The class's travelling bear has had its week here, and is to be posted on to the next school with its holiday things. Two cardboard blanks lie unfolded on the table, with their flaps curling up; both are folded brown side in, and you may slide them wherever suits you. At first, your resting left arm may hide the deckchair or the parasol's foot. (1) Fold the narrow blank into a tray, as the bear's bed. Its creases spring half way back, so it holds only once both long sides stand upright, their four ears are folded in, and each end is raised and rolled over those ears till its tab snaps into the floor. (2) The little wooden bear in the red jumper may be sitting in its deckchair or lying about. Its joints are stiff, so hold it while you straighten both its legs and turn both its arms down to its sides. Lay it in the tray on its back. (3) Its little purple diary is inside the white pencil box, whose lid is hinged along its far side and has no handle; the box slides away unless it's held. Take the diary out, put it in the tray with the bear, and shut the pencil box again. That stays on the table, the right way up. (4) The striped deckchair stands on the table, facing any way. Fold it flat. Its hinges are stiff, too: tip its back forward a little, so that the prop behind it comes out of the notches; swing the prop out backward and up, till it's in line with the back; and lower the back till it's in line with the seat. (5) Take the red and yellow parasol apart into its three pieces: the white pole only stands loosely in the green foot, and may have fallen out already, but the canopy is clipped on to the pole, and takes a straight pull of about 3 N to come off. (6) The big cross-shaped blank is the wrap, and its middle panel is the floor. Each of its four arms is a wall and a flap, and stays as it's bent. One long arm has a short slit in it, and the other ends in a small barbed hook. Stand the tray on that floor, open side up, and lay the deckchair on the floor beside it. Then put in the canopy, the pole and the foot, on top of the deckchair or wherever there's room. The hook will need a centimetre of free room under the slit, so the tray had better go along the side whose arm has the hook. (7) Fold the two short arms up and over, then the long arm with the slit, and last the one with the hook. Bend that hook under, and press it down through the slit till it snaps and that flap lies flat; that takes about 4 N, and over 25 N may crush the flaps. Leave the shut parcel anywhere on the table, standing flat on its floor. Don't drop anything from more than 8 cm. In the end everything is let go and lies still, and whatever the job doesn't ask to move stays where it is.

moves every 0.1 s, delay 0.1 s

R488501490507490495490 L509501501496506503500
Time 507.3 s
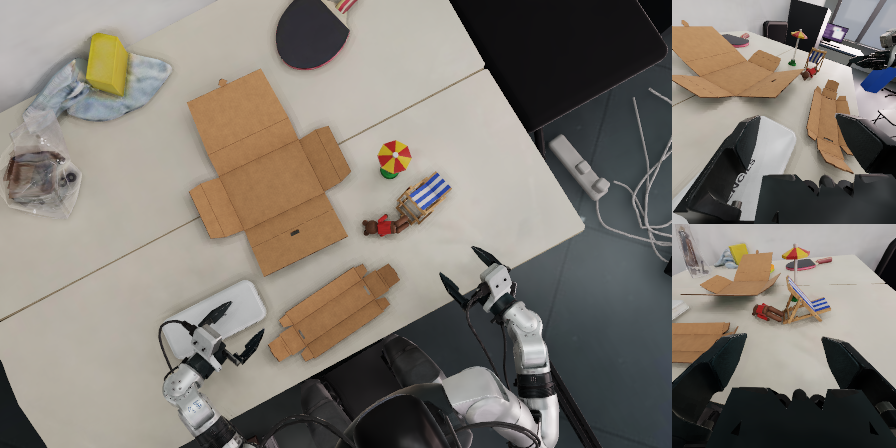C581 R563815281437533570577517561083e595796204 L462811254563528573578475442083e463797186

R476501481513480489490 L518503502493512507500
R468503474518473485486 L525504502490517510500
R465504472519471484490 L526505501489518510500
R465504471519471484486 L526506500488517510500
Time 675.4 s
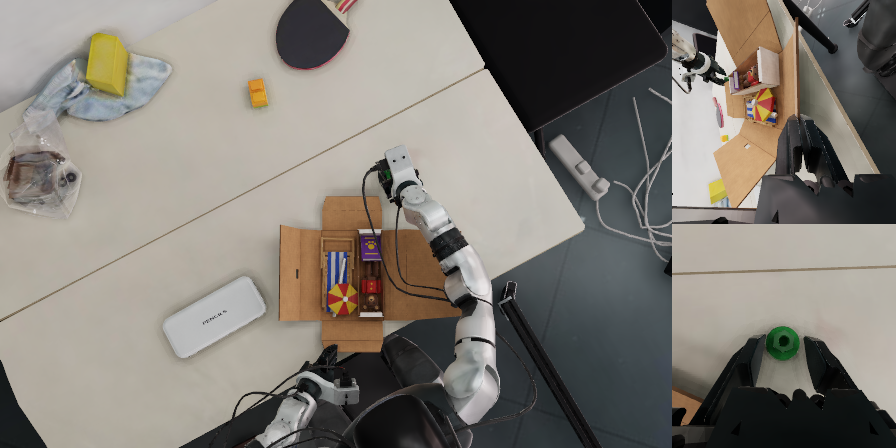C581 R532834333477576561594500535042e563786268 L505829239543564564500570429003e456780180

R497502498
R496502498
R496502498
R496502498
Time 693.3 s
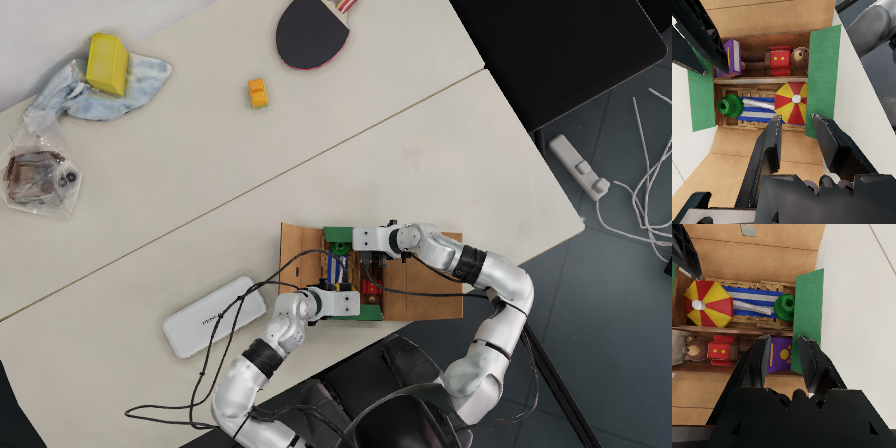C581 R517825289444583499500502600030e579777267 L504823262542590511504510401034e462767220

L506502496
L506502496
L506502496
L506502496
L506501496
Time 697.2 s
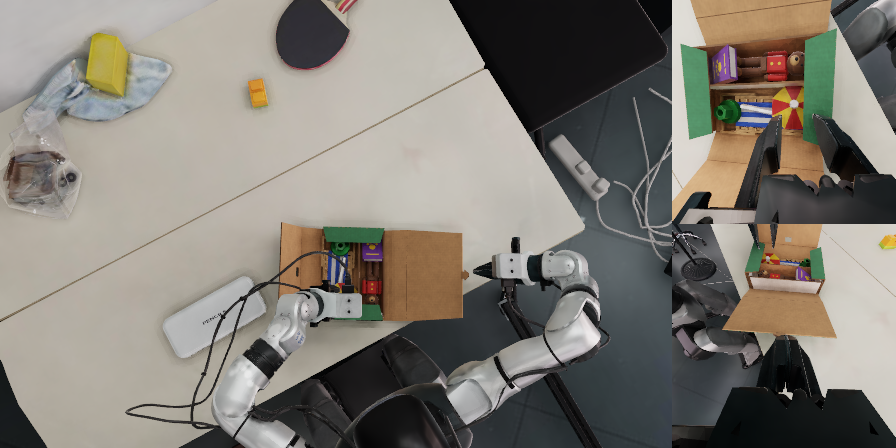C581 R571811275421562498499502600000e596753249 L506824261544589509502509400034e463768220

R507502499
R506501500
R505501500
R505501500
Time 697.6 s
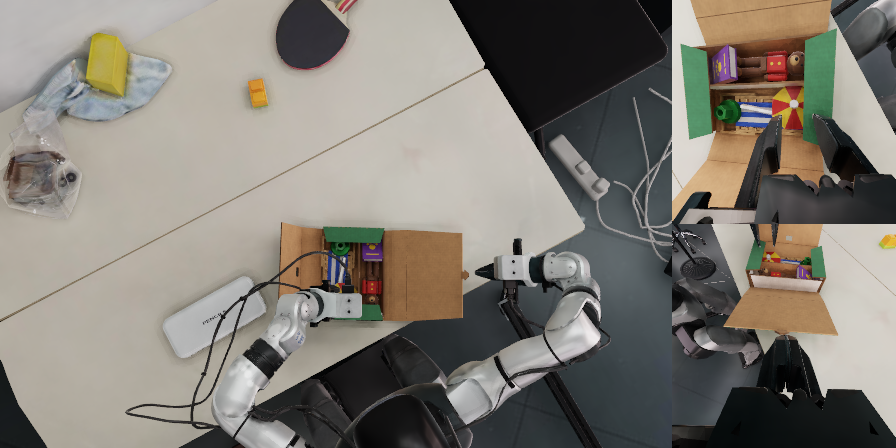C581 R572811275421562498499501600000e596753249 L506824261544589509502509400034e463768220

R505501500
R504501500
R502500500
hold
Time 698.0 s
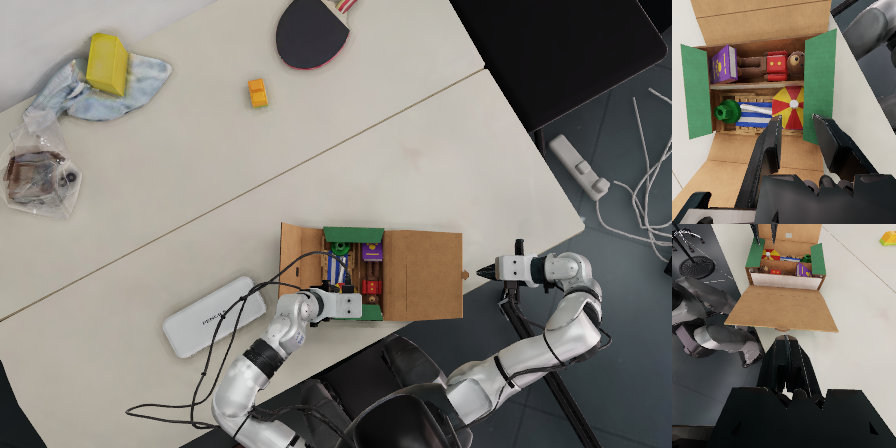C581 R573812275422563499499502600000e596754249 L506824261544589509502509400034e463768220

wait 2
R499506499
R498511499500501500500
R496516497
R496517497500501501500
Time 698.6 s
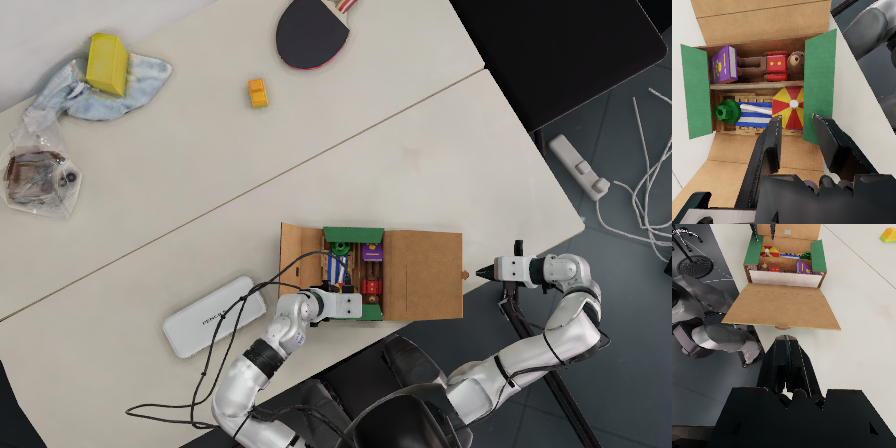C581 R572814275422563500501501600000e596755249 L506824261544589509502509400034e463768220

R497511497
R495506498
R492502499
R492502499
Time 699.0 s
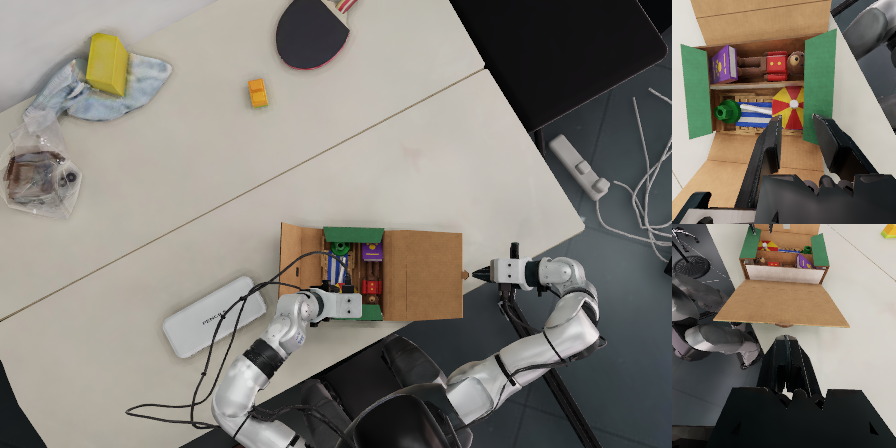C581 R571817274422562501502502600000e597757250 L506824261544589509502509400034e463768220

R491498500
R491496500
R490496500
R489498500
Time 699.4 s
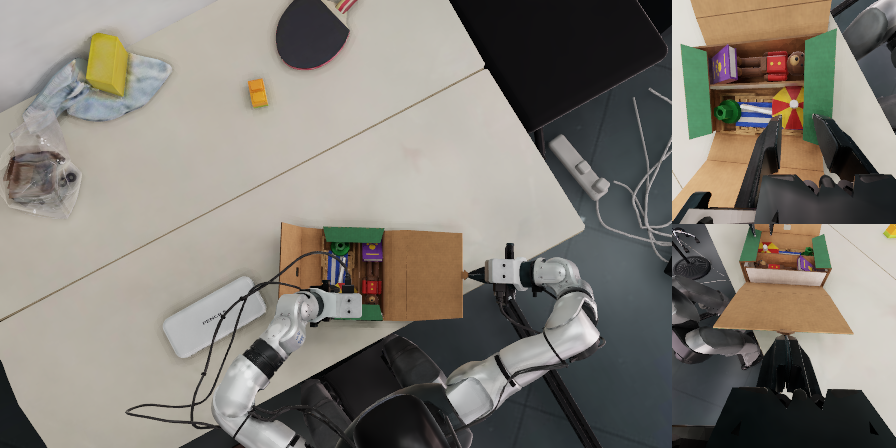C581 R569817274422563501502502600000e596755250 L506824261544589509502509400034e463768220

R490499500
R493499500
R496499500
R497499500
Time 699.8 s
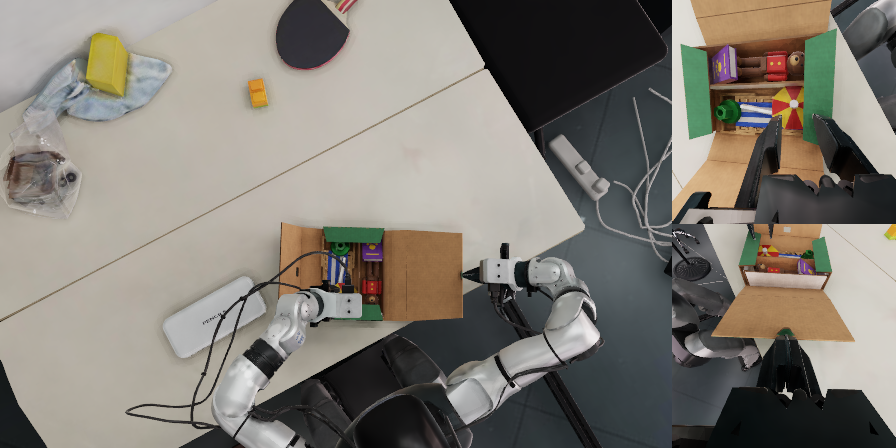C581 R567817274422562501502502600000e596755250 L506824261544589509502509400034e463768220

R497499500
R498499501
hold
hold
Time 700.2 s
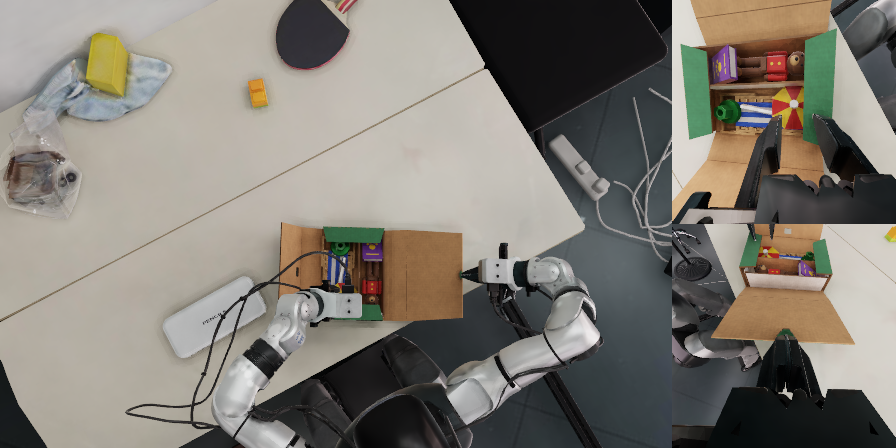C581 R566816274422562500502501600000e596755250 L506824261544589509502509400034e462768220

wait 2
L500485500
L500470500
L490462500500494497495
L480464499500489493495
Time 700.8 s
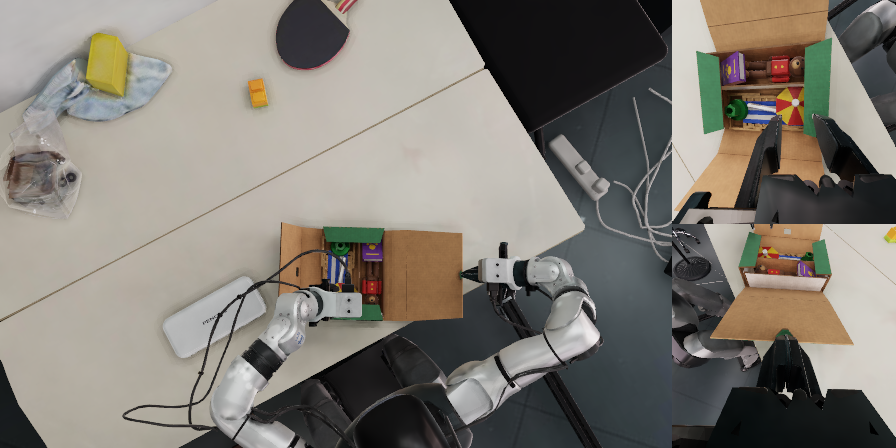C581 R566816274422562501502501600000e596755250 L505816262544589511503511401032e461765218

L471470501500487491492
L471474504500488490494
L480482505501492493500
L476487508501491493494
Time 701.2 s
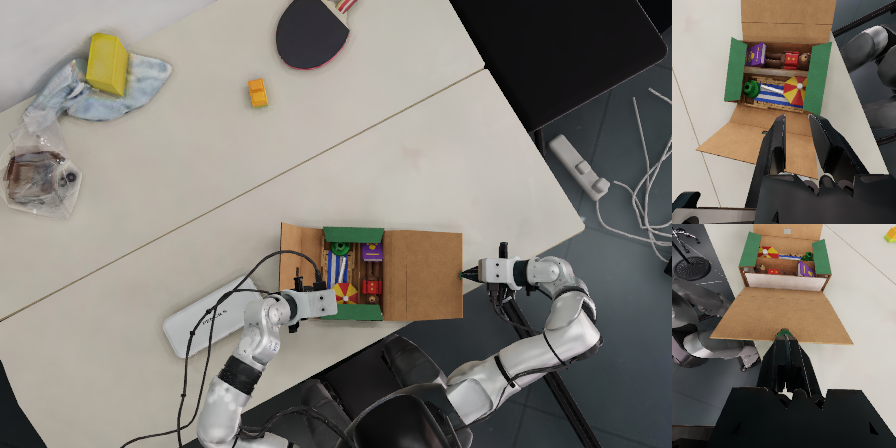C581 R566816274422562501502501600000e596755250 L495808263549586517518510402025e458761212

L471490511501490492495
L474492510501491493500
L473495512501491493494
L469498515501489492494
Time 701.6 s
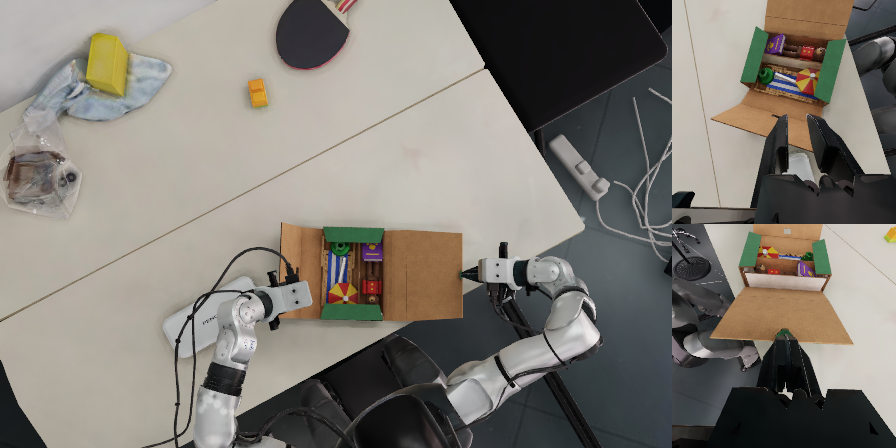C581 R566816274422562501502501600000e596755250 L486805266554581523529508405018e456763209

L473499513501490493500
L475504514501490493494
L473509517501489492495
L478508515501491493500
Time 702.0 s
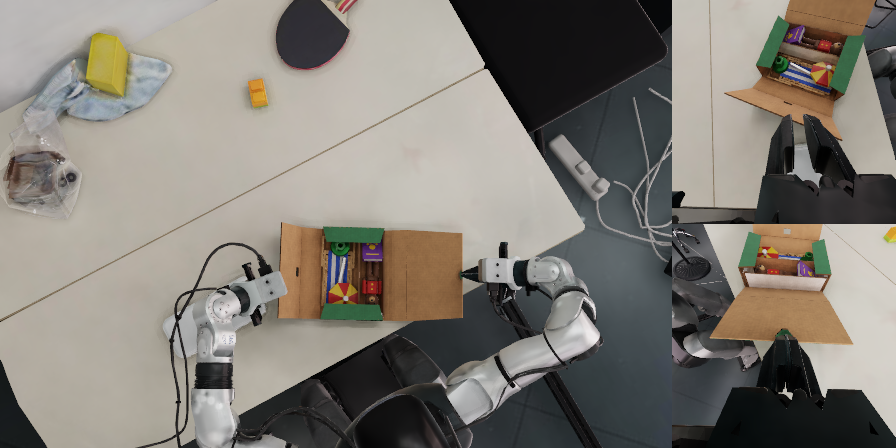C581 R566816274422562501502501600000e596755250 L477807270556577529540505408012e457765211

L482512514502491494500
L486516513502490494500
L487519513501490494500
L490509509501493496500
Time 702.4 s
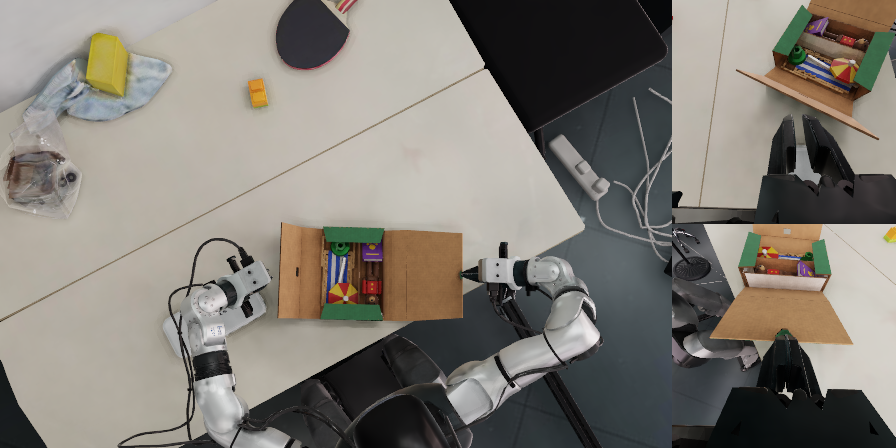C581 R566816274422562501502501600000e596755250 L472813275559573535550502413011e459771215

L495508506501495497489
L499509504501495497489
L502511504501495497500
L502508504501495497500
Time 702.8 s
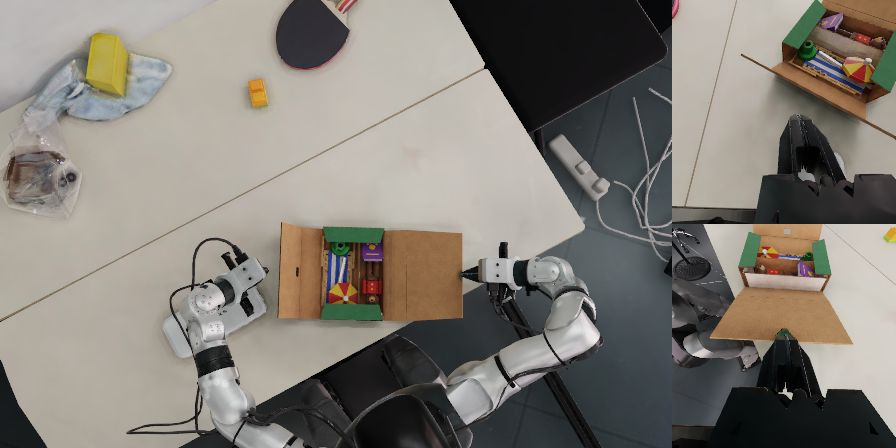C581 R566816274422562501502501600000e596755250 L470818277559570540556500417000e461775217

L502506504501496497500
L502506504501497498500
L501506504501497498500
L501506503501497498500
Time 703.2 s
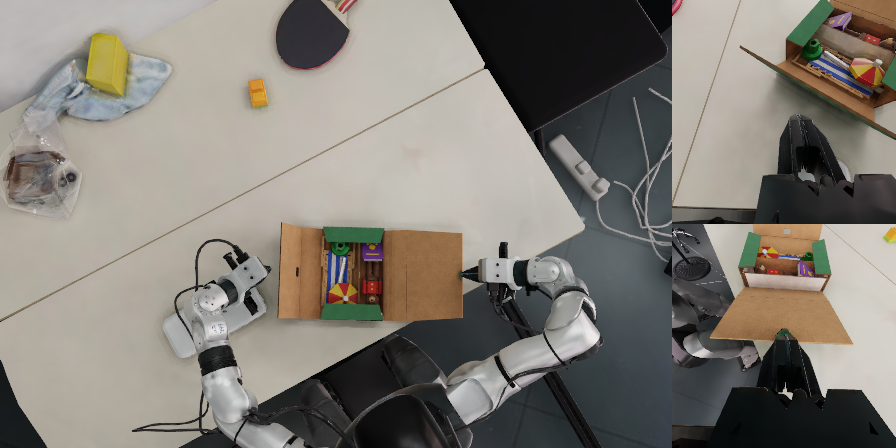C581 R566816274422562501502501600000e596755250 L471821278559569542558499419000e462777217

L501504502501497498500
L500502502
hold
hold
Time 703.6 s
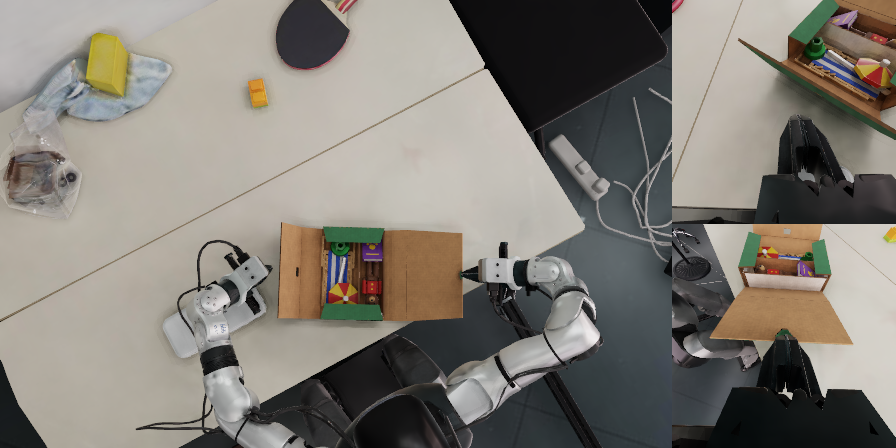C581 R566816274422562501502501600000e596755250 L472823278559568544560499420000e462778217

hold
hold
hold
hold
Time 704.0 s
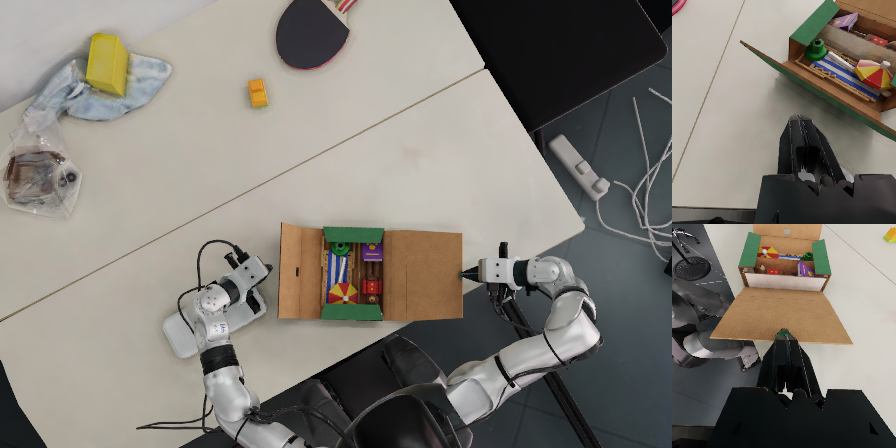C581 R566816274422562501502501600000e596755250 L472822278560567544560499420000e462778217

hold
hold
hold
R505499499
R510499499
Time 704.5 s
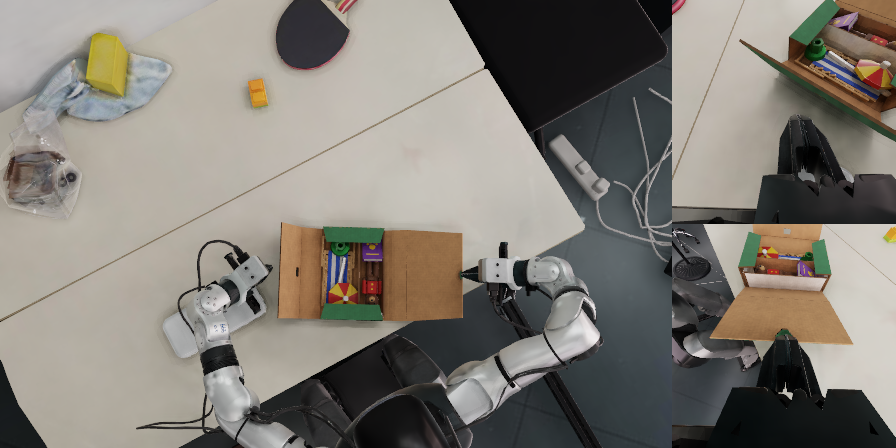C581 R566816274422562501502501600000e596755250 L472823278559567544561499420000e462778217

R514508499
R514517499
R505519499
R496515500
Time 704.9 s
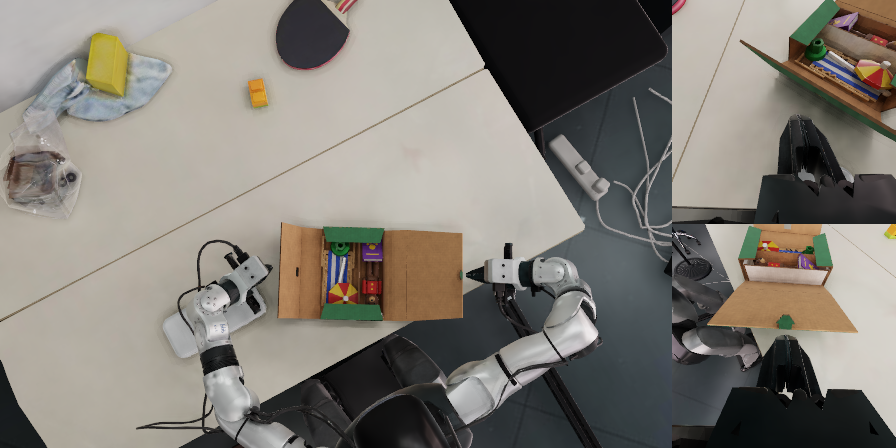C581 R569820274421561501502501600000e597759250 L472822278559567544561499420000e462778217

R489514499 L506496503
R486514498 L512493505
R489504498 L514494503
R493494498 L512496501
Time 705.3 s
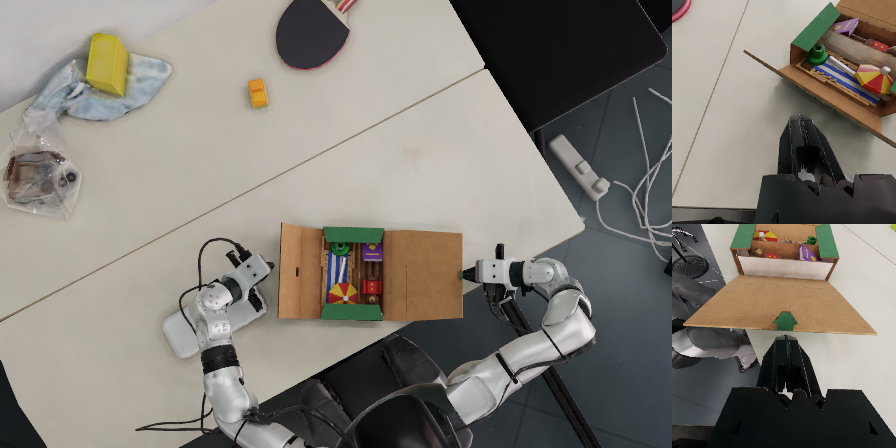C581 R566824274421562501502501600000e597761251 L474821280559567545561500421000e462777217

R490482498 L507498500
R485474499 L505499500
R477469499 L504499500
R473469498 L504498500
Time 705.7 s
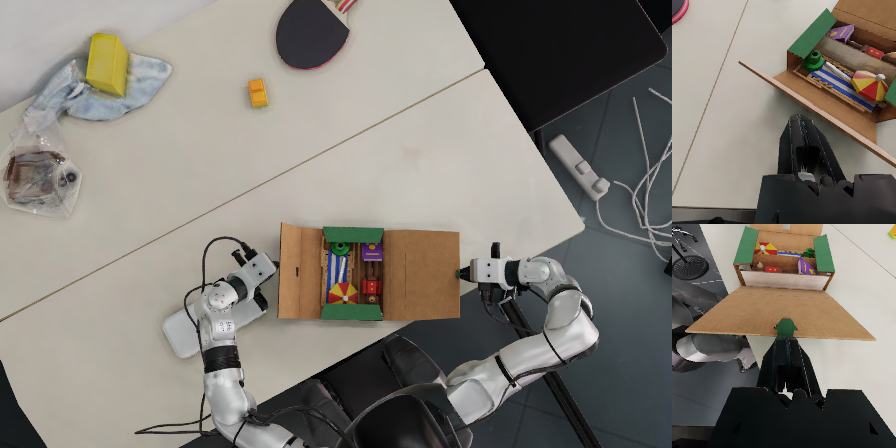C581 R562818275422563501502501600000e596755250 L476820280559567545561499421000e461776216

R479479498 L504498500
R475482498 L508494499
R470480499 L512491499
R474481500 L513491499
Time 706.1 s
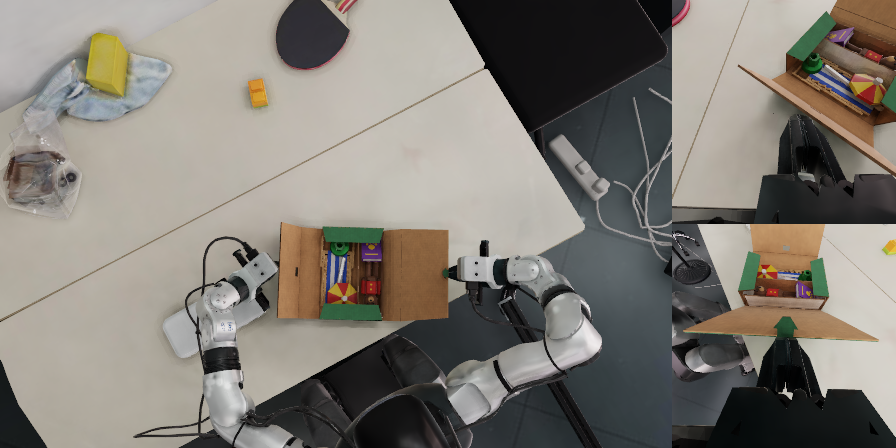C581 R554810275422563501502501600000e594748247 L477819280558568545561500421000e460775215

R470485499 L519490500
R465487500 L523488500
R472489500 L519491500
R471493499 L520491500
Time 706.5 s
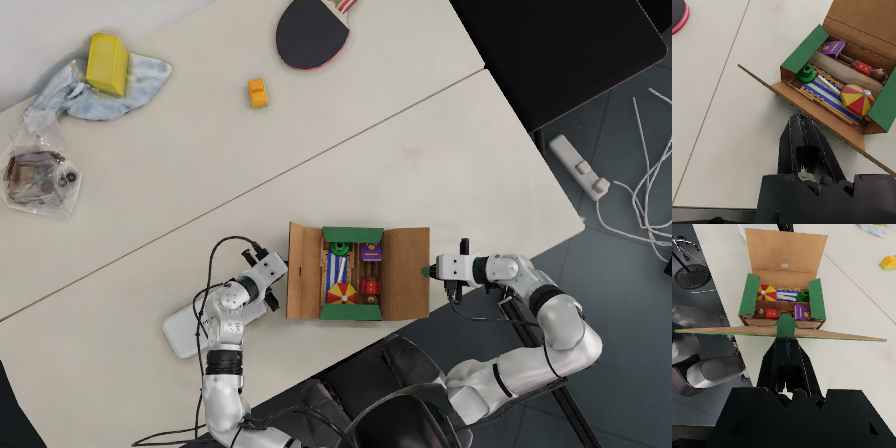C581 R543805275422563500502502600000e593745246 L483815280558568545561499421000e459773214

R466494500 L521490500
R460496499 L528489500500502499500
R462499499 L530490500500503499500
R476507500 L531493499500505499500
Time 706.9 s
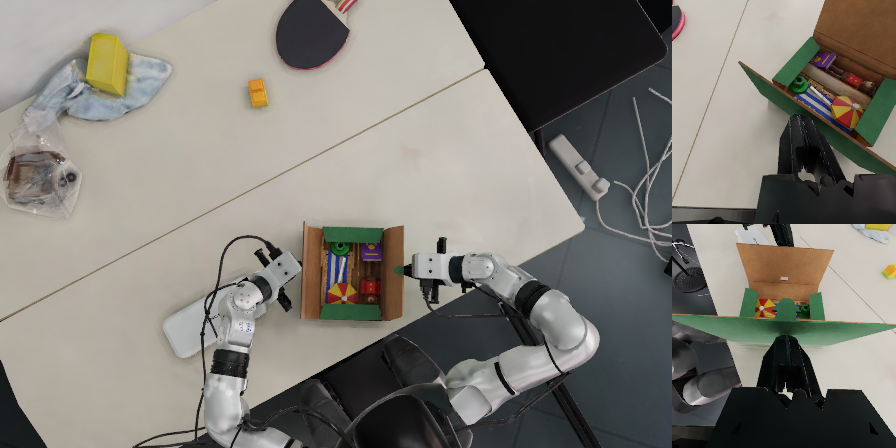C581 R533805275422562501503502600000e594748248 L488813280558568544561499421000e459771214

R489513500 L533495498501506498500
R499524500 L529498497501506499500
R502533501 L525500497500506499500
R503534501 L520500497500505499500
